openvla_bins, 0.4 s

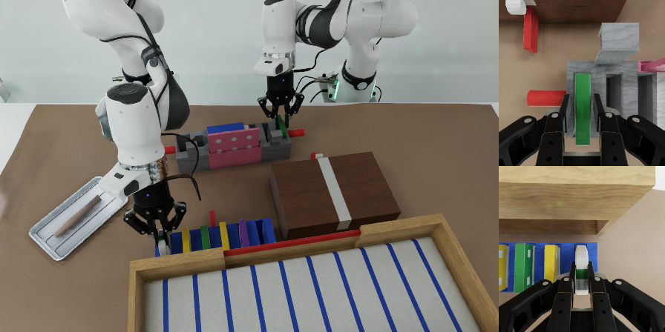R -196 165 783, 6 87 50, -98 13 -12, 17. L 97 -126 1046, 7 86 51, -98 15 -11, 29. Camera 860, 0 -60 -80

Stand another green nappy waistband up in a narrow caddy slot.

137 83 86 129 180 136 1 128 128 128 128 128 128 83
